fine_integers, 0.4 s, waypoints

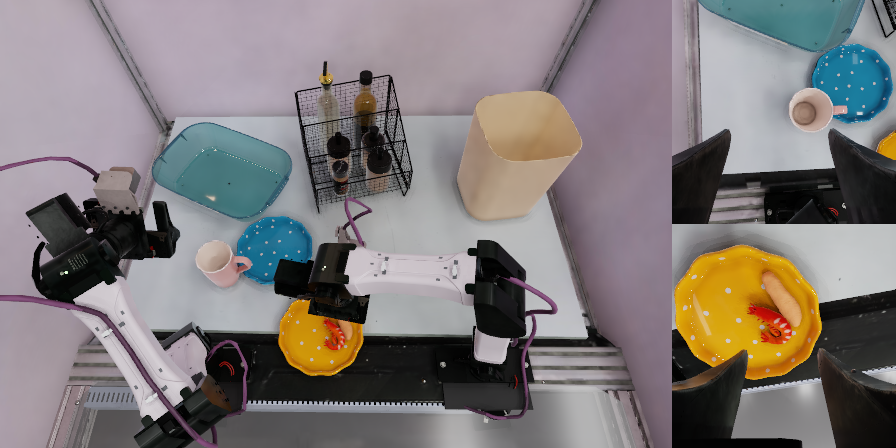R 85 3 119, 30 -7 -95, -21 -98 1, 62. L 186 354 290, 81 -7 -58, -8 -100 1, 86. Camera -198 -23 943, 52 4 -86, 1 -100 -4
8546,276,11857,30460,-3148,4796,6168,18561,35402,28977,27531,-1011,14235,8560

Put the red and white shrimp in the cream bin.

5587,2329,9143,30630,-2935,3893,6202,18559,35390,28974,27528,-1036,14226,8560
